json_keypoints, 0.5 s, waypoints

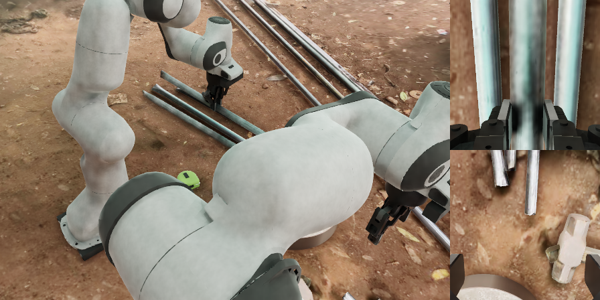R 325 -307 310, -2 2 -100, -100 1 2, 85. L 510 478 76, -1 4 -100, -99 -17 0, 21. Camera -254 -489 986, 47 56 -68, 77 -63 1
{"right": {"points": [326.7, -308.8, 429.8, 377.3, -307.7, 309.0, 272.4, -306.2, 310.6]}, "left": {"points": [511.0, 472.6, 196.0, 489.5, 474.5, 76.2, 529.8, 481.4, 76.0]}}

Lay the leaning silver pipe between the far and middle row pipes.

{"left": {"points": [512.2, 472.2, 159.9, 501.3, 475.9, 40.0, 521.0, 479.3, 40.0]}}
